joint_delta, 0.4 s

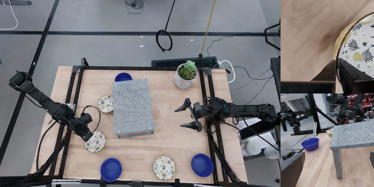R joints 3 7 0 3 -16 11, -47 -217 188, -27 96 -6, 95 26 -18, 81. L joints -32 57 28 -39 1 -84, -126 289 74, -22 -29 -93, -58 -73 37, 3. Camera -308 -45 1053, 42 4 -91, 4 -100 -3

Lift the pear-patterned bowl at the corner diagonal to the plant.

L513529739301497493497
